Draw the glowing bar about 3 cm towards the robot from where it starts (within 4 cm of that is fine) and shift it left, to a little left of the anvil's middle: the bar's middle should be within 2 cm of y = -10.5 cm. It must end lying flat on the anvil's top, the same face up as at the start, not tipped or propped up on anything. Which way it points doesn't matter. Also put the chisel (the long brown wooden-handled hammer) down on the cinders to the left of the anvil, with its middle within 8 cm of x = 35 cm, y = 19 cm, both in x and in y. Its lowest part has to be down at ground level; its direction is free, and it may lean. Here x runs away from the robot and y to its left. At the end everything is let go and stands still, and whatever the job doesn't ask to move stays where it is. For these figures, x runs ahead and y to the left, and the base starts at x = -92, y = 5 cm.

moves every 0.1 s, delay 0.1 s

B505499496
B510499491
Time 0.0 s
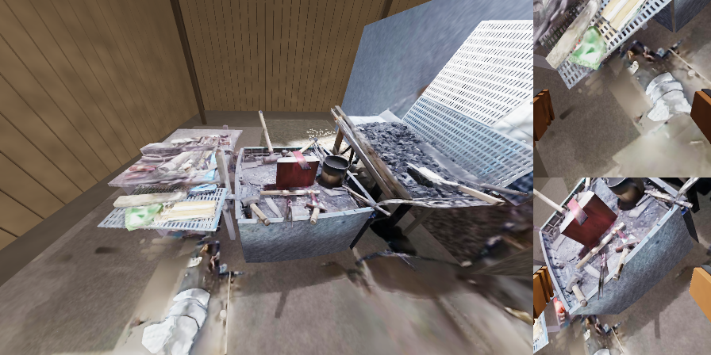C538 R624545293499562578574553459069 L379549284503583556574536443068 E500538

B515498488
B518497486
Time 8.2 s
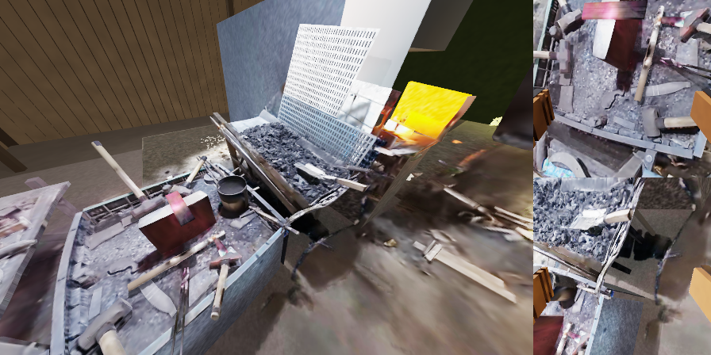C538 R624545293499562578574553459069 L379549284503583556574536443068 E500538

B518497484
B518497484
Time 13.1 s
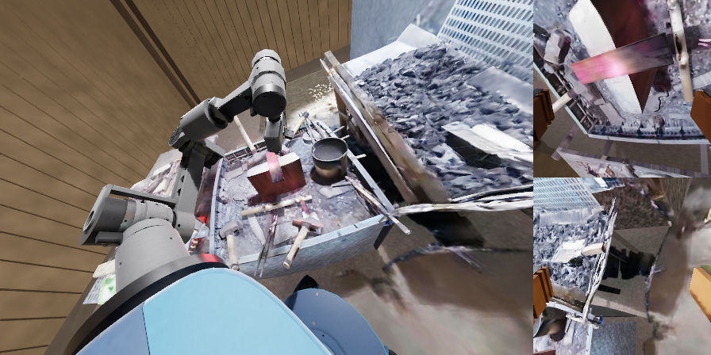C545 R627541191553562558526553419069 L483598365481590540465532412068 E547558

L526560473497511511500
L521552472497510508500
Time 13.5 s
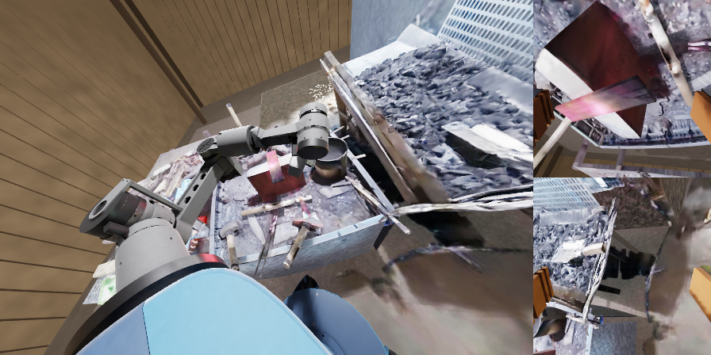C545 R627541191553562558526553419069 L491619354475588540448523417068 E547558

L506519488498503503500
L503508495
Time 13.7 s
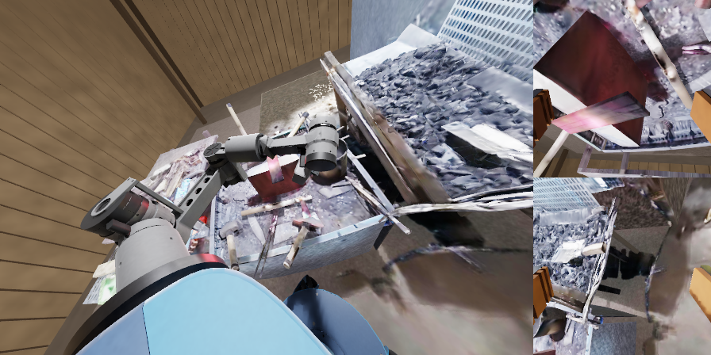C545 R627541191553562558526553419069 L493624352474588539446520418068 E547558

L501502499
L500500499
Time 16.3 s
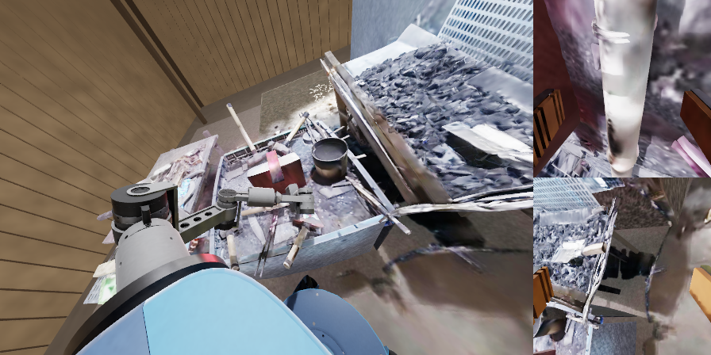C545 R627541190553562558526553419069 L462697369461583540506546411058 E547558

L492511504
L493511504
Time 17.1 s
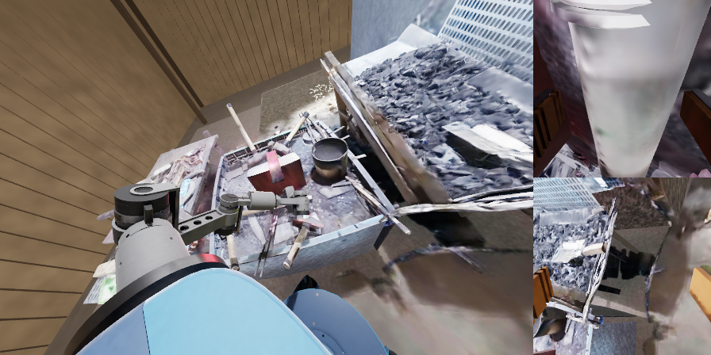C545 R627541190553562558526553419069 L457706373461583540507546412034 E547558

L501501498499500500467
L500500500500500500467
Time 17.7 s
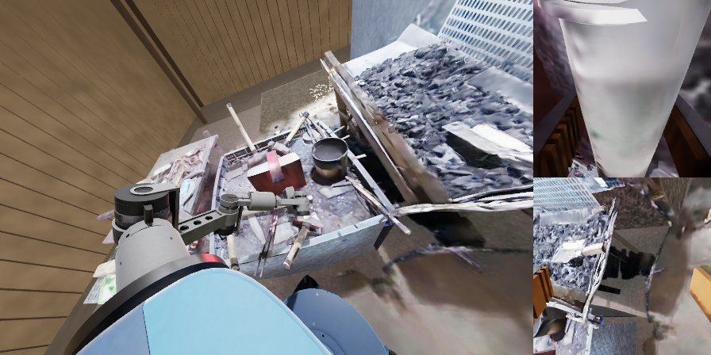C545 R627541190553562558526553419069 L457704372461582541507547412034 E547558

L499488500502500501490
L500488499503500500490
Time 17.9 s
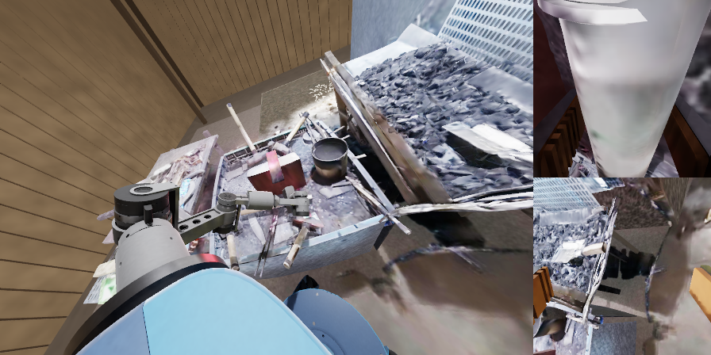C545 R627541191553562558526553419069 L457701371461582542506548413034 E547558

L500486500504500500490
L500486500504500501490
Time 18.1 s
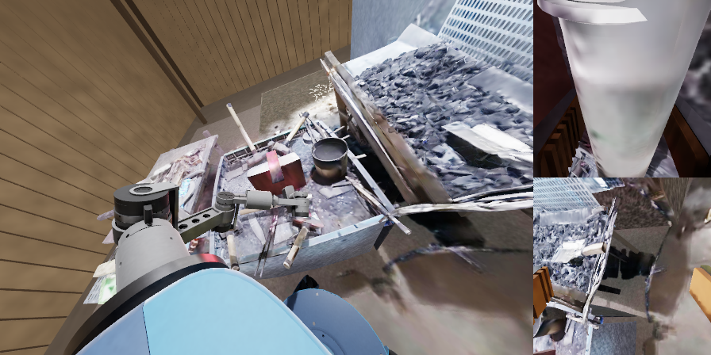C545 R627541191553562558526553419069 L457699371461580545506551414034 E547558

L500488500
L501488499503500500490
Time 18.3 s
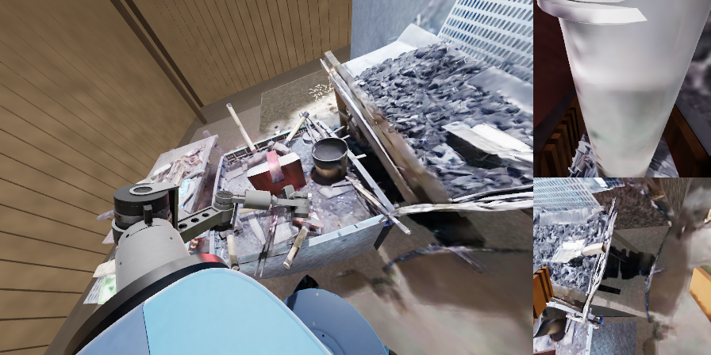C545 R627541191553562558526553419069 L457696371460579546506552415034 E547558

L501486499504500500490
L501486499504501501490
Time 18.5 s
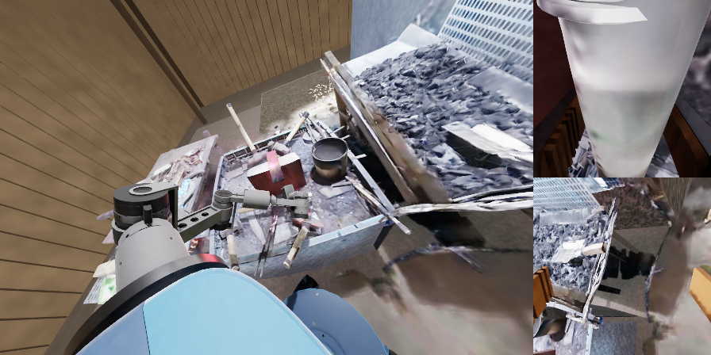C545 R627541191553562558526553419069 L457693371460578548506555416034 E547558

L500488499503500500490
L500494500
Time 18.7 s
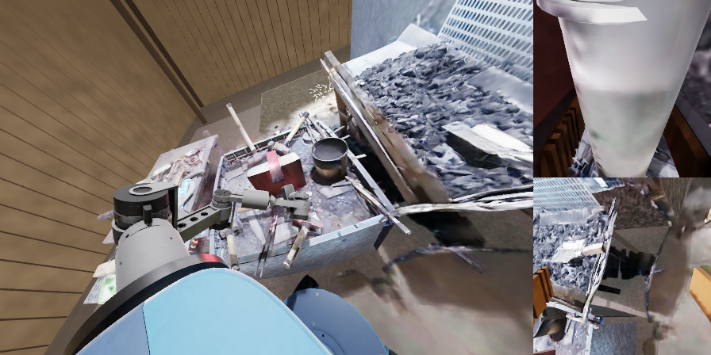C545 R627541191553562558526553419069 L458691370460577550506557418034 E547558

hold
hold
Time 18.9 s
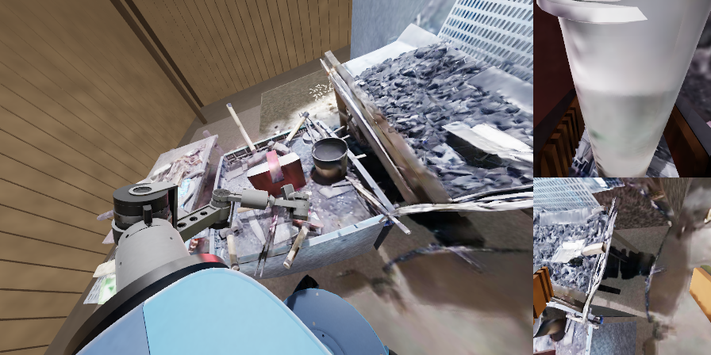C545 R627541191553562558526553419069 L458691370460577550506557418034 E547558

hold
L495499503504500500490
L489499505508501500490
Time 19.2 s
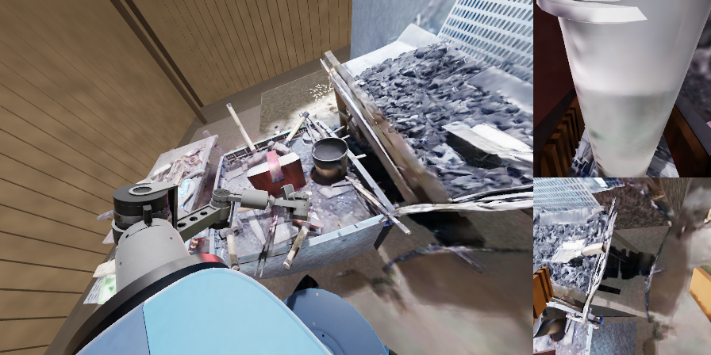C545 R627541191553562558526553419069 L457690371461576552507559419034 E547558

L486499505509501499490
L486499505509500499490
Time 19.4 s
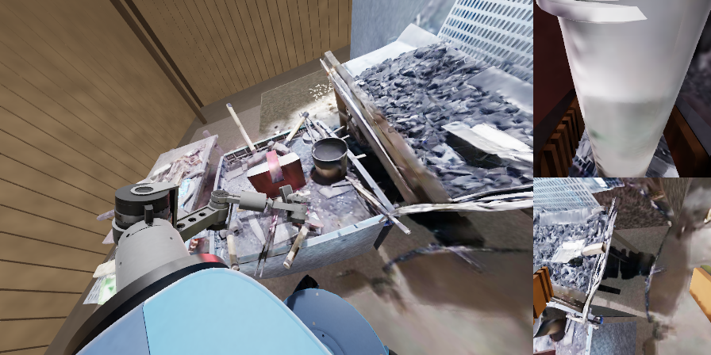C545 R627541191553562558526553419069 L454690372461572557506564423034 E547558

L490499503506500500490
L491499502505501499490
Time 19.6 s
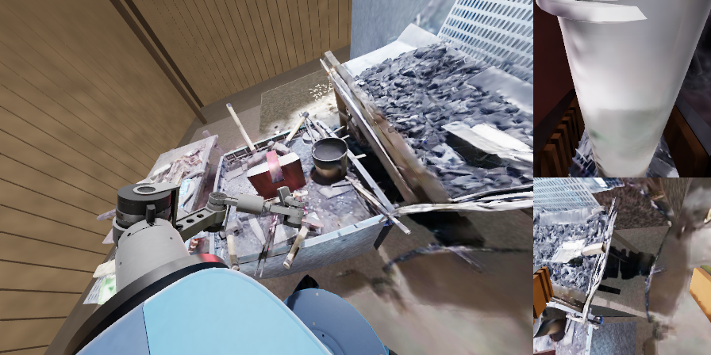C545 R627541191553562558526553419069 L452690373461570561506568427034 E547558

L488498504508501498490
L485497505509501498490
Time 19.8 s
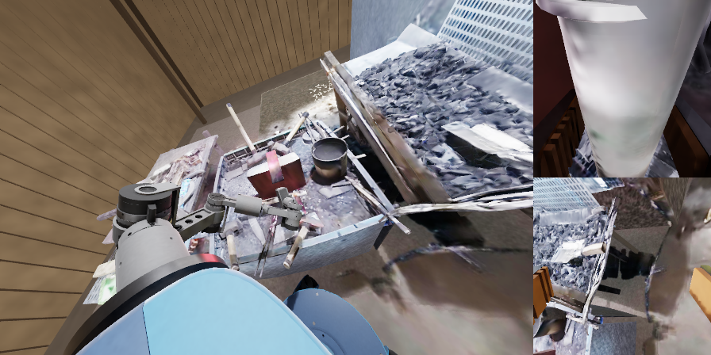C545 R627541191553562558526553419069 L449690374463567565507572430034 E547558

L486497504509501498490
L486496503509502498490
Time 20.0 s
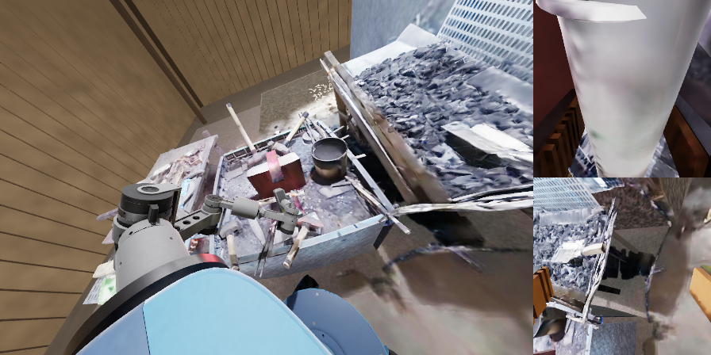C545 R627541191553562558526553419069 L447689374465563569508576435034 E547558

L486496502508502498490
L486496503508502497490
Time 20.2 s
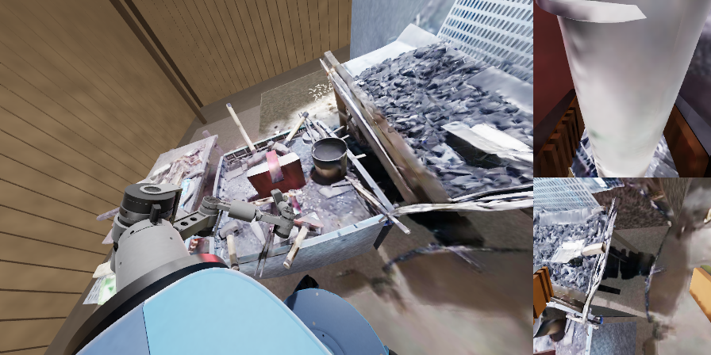C545 R627541191553562558526553419069 L444688375467559574508579440034 E547558

L486496503508502497490
L491497502505501499490
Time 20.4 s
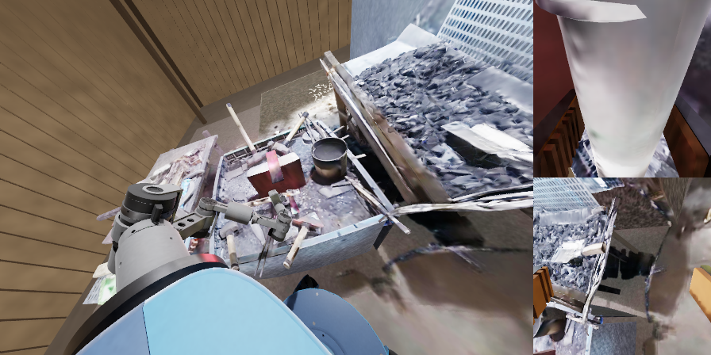C545 R627541191553562558526553419069 L441687375470556577510583445034 E547558

L492497502505502499490
L489496502506503497490
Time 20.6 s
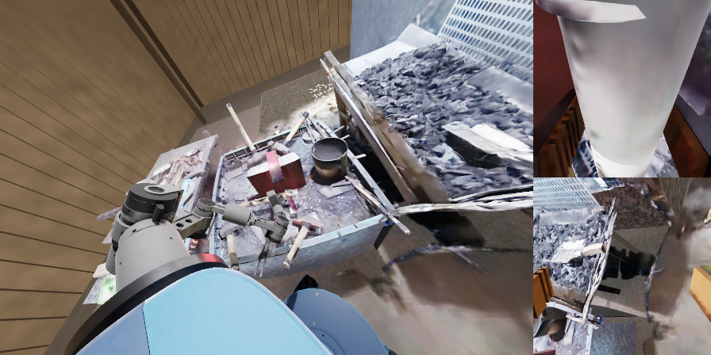C545 R627541191553562558526553419069 L440686376471553580510585448034 E547558

L486495502507503497490
L486494502507503497490
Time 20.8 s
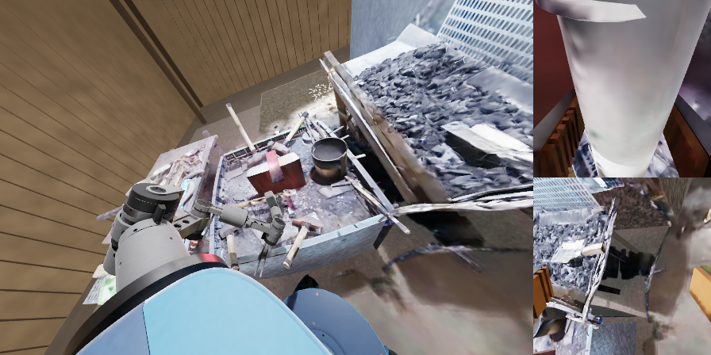C545 R627541191553562558526553419069 L437686376474550583511587451034 E547558

L490496501505502498490
L489496501505502498490
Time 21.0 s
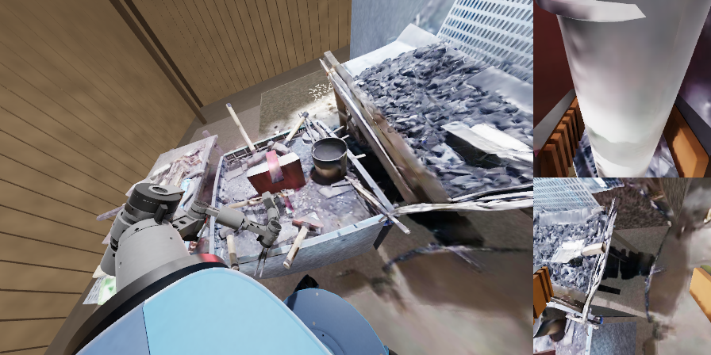C545 R627541191553562558526553419069 L435685377477547585511588454034 E547558

L488495501506503497490
L486494502506504498490
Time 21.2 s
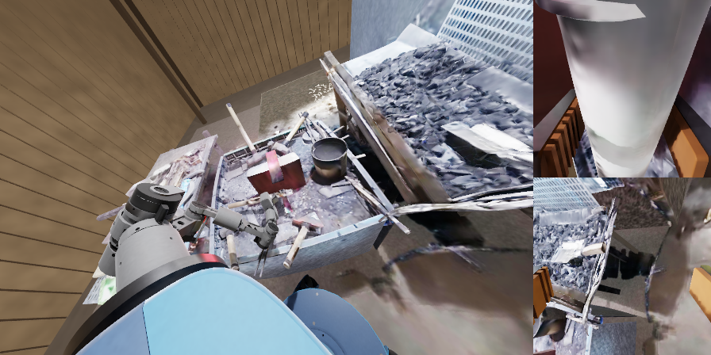C545 R627541191553562558526553419069 L432684377480544588513590458034 E547558

L486494502506504498490
L488495501506504498490
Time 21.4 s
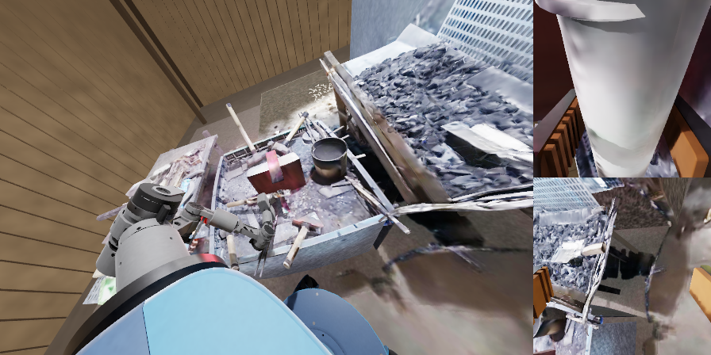C545 R627541191553562558526553419069 L429682377483540590513591462034 E547558

L489495502505504499490
L488495502504505499490
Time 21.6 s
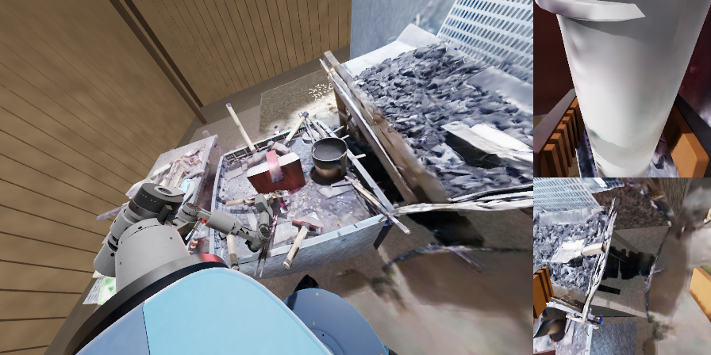C545 R627541191553562558526553419069 L427682377486537592513593464034 E547558

L486495502504505498490
L486494502505505498490
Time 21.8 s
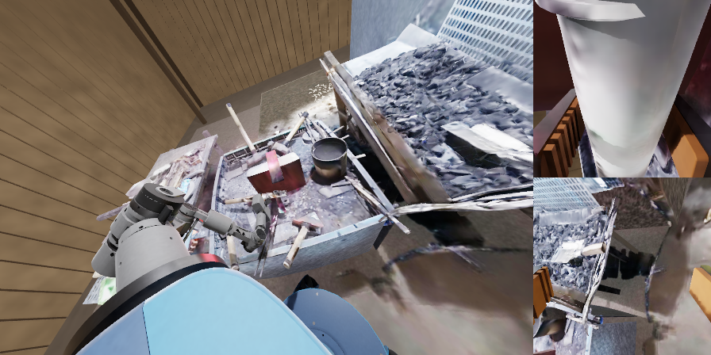C545 R627541191553562558526553419069 L425681378490535593513593467034 E547558

L488495502505505499490
L488496502504505500490
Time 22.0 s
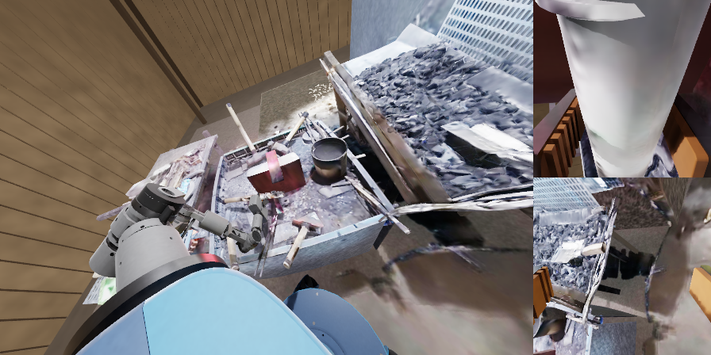C545 R627541191553562558526553419069 L422679378494531595513594469034 E547558

L487496503503506500490
L486495504503506501490
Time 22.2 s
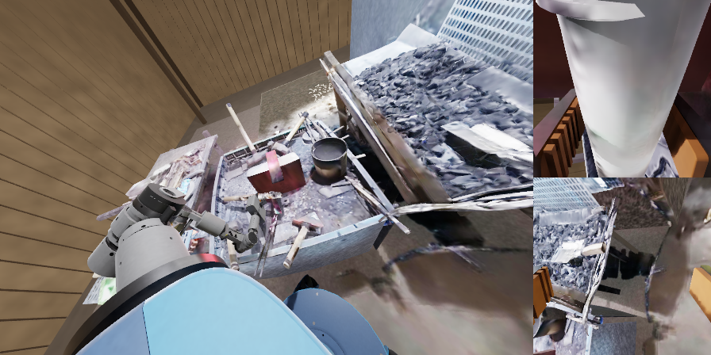C545 R627541191553562558526553419069 L420679379499529596512595471034 E547558

L486495504503506501490
L488496503503506500490
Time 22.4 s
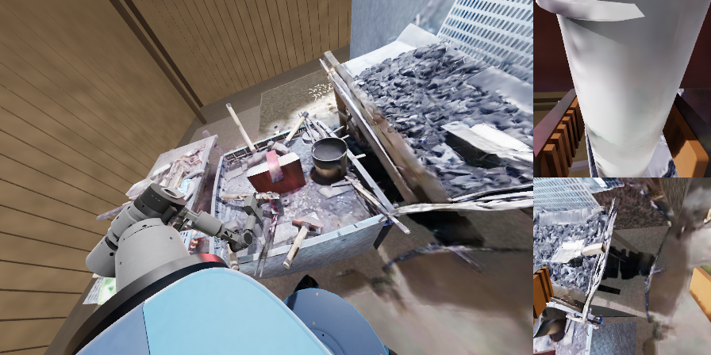C545 R627541191553562558526553419069 L417678380503527596510596473034 E547558

L488497504503507501490
L488497505502507502490
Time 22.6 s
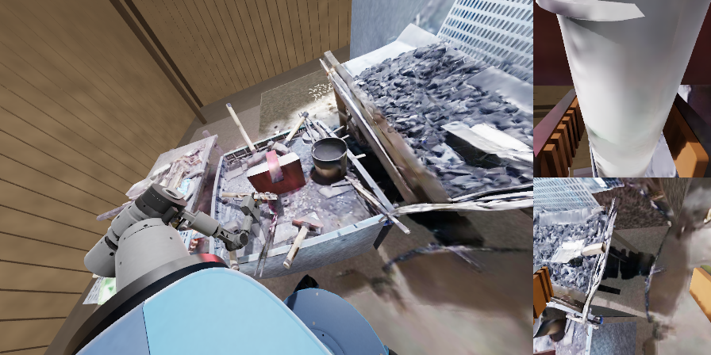C545 R627541191553562558526553419069 L415677380508525596508596474034 E547558

L487497506502507503490
L487497506502508503490
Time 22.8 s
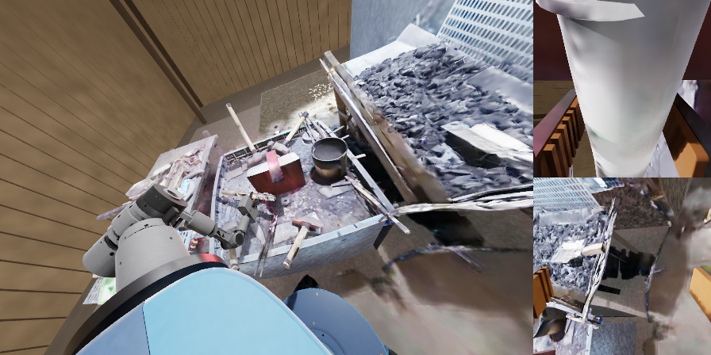C545 R627541191553562558526553419069 L412677382512524596505597475034 E547558

L490498504501506502490
L490499505501506502490
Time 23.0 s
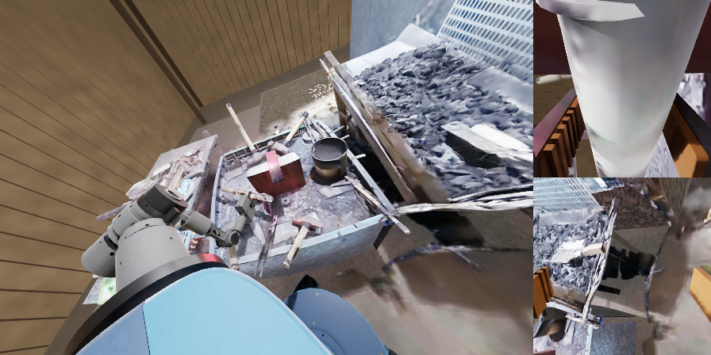C545 R627541191553562558526553419069 L410676383516524596502597476034 E547558

L489499507500507503490
L487499508500508505490
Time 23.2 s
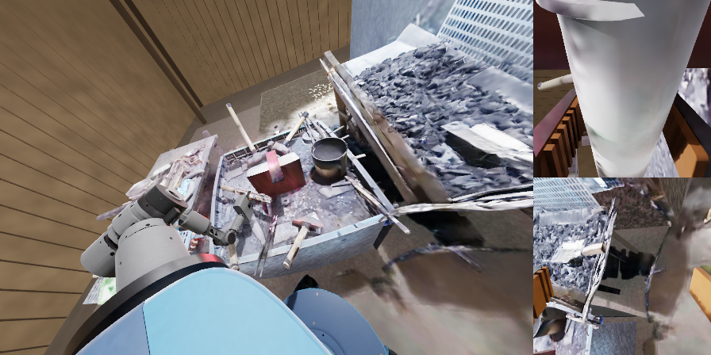C545 R627541191553562558526553419069 L408676384521524595498597476034 E547558

L488499508501508505490
L488500508500508505490
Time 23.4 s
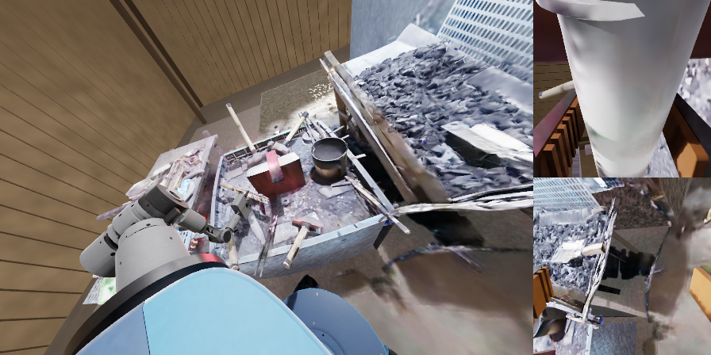C545 R627541191553562558526553419069 L405676386526524593493597477034 E547558

L489501508499508505490
L488501509499508506490
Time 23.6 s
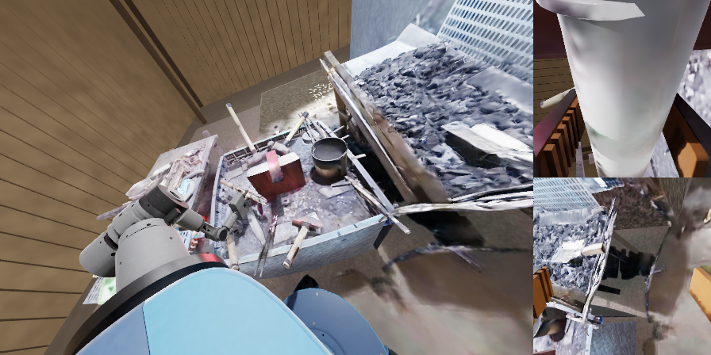C545 R627541191553562558526553419069 L403676387531526592488596476034 E547558

L490501508499507505490
L490502509499507505490
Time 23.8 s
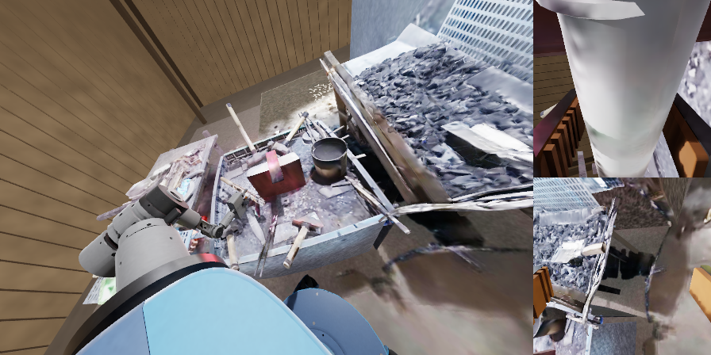C545 R627541191553562558526553419069 L401677389534528589483596476034 E547558

L490503509499507506490
L489503509498507507490
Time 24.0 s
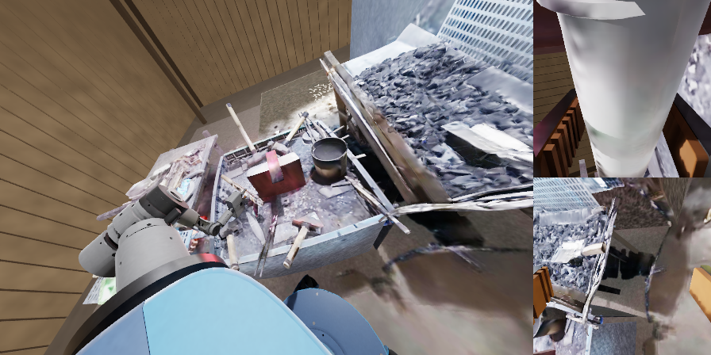C545 R627541191553562558526553419069 L399678391538531587478595477034 E547558

L491502507498506505490
L491503508498506506490
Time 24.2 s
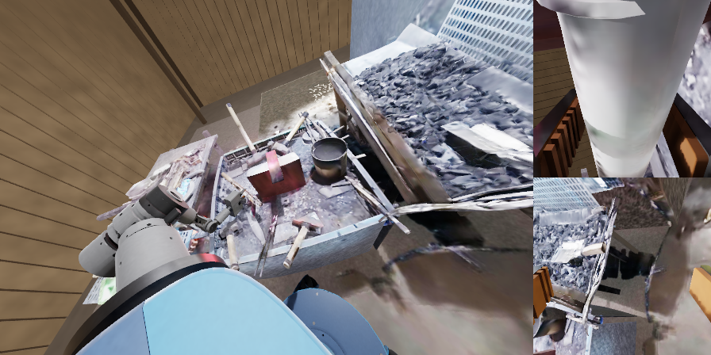C545 R627541191553562558526553419069 L397678392541534585472593476034 E547558

L491505509497506507490
L490505509497506507490
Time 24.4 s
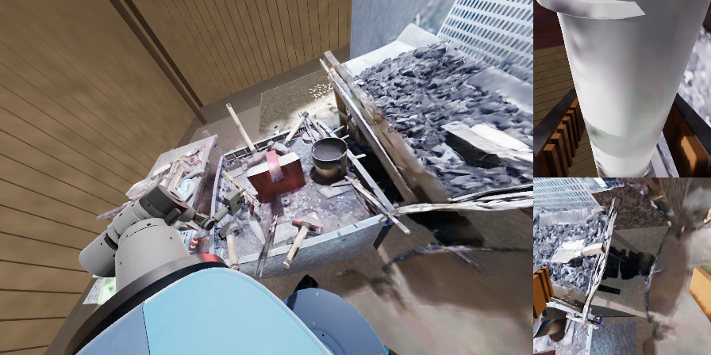C545 R627541191553562558526553419069 L396680394543538582466591475034 E547558

L491504507498505505490
L491505507497505506490
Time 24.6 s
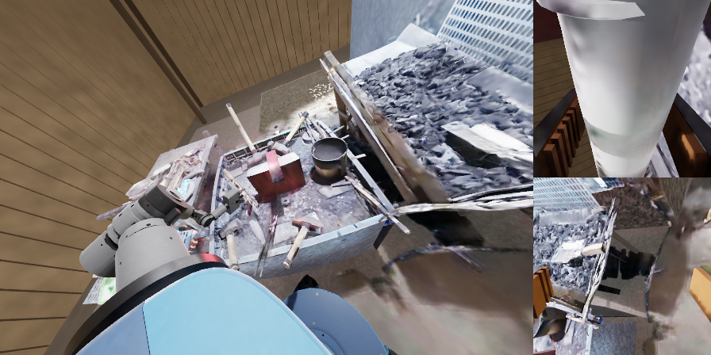C545 R627541191553562558526553419069 L394681395545541579462589476034 E547558

L491507507496505507490
L490507507496505508490
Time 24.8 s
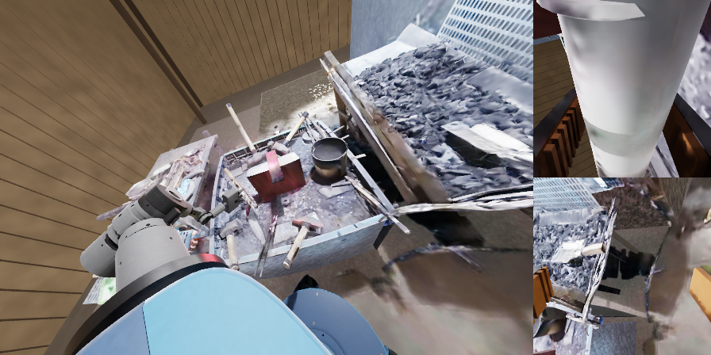C545 R627541191553562558526553419069 L392682397546546576456586474034 E547558

L491505506497504506490
L491506505497504506490
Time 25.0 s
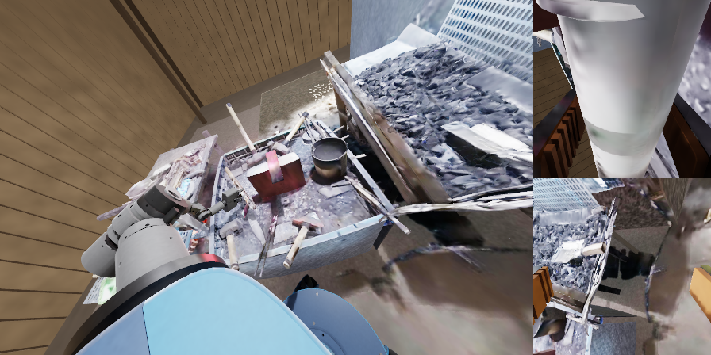C545 R627541191553562558526553419069 L390684398546550573451583474034 E547558

L491508504496504507490
L490509505495504508490
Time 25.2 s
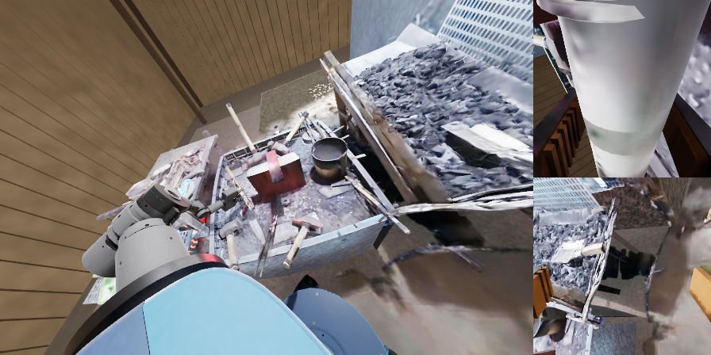C545 R627541191553562558526553419069 L388686398545555570446580473034 E547558

L491507505496504507490
L491507504496503507490
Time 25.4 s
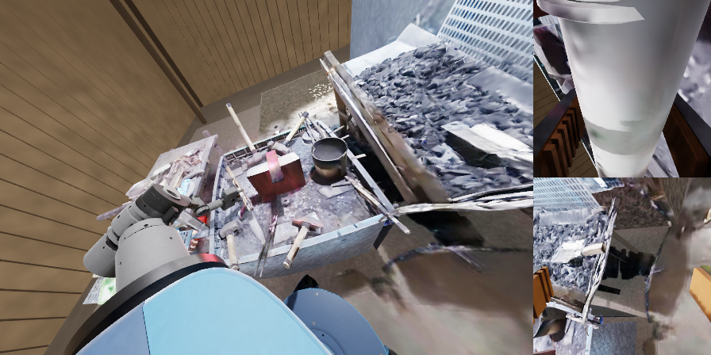C545 R627541191553562558526553419069 L386687399544559567441576472034 E547558

L491509502496503507490
L490510503496504508490
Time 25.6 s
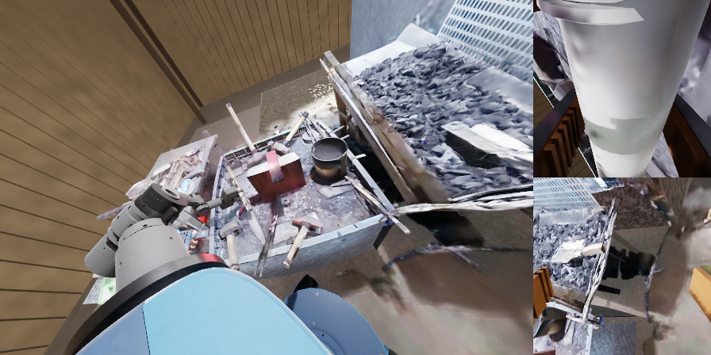C545 R627541191553562558526553419069 L384689400542564564436571471034 E547558

L492509502496503507490
L493509502496502507490
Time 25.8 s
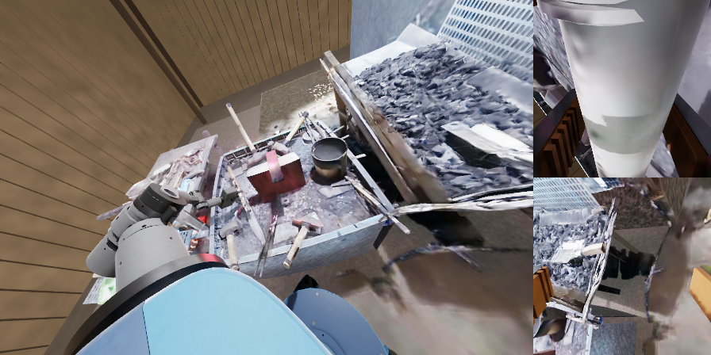C545 R627541191553562558526553419069 L383691400540568561432567471034 E547558

L492511501495503508490
L492511502495503509490
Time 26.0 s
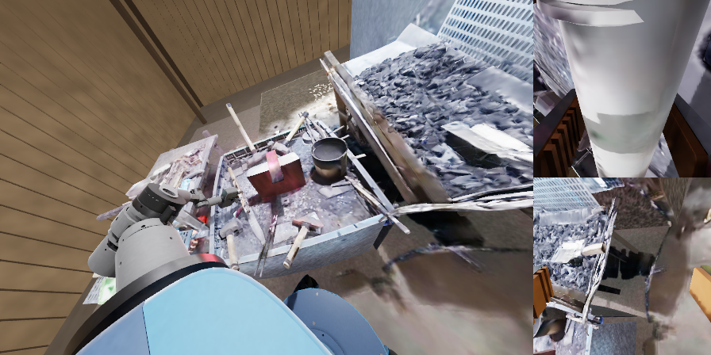C545 R627541191553562558526553419069 L381694400537573558427561470034 E547558

L494509502496503507490
L498510501497503506490
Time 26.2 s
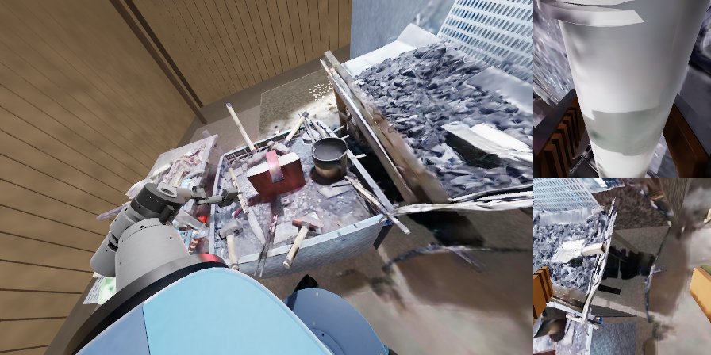C545 R627541191553562558526553419069 L380696401534576555423556469034 E547558

L499513500497503507490
L500514500497503507490
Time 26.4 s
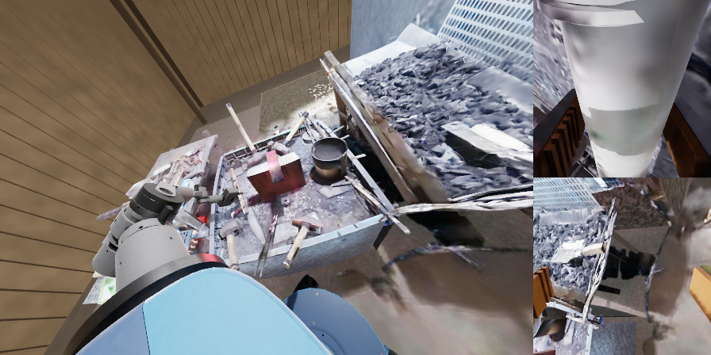C545 R627541191553562558526553419069 L379698400532579552420552470034 E547558

L500514500497504507490
L502510500498502504490
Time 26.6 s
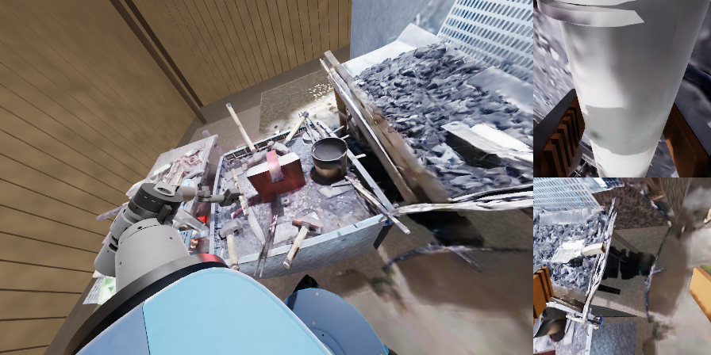C545 R627541191553562558526553419069 L379701400529582549417547471034 E547558

L502506500
L501505499499500500490
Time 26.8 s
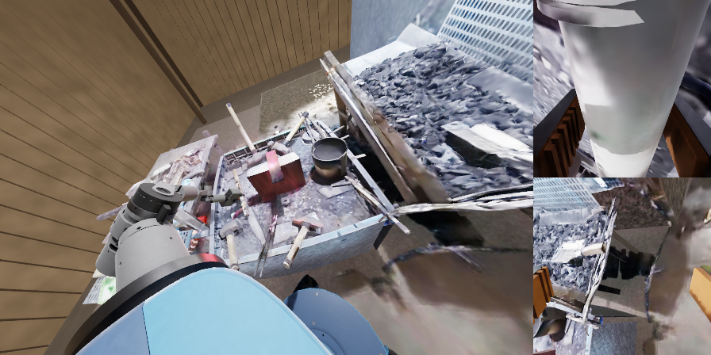C545 R627541191553562558526553419069 L380703400528583549416546471034 E547558

L500505499
L500503500500501501514
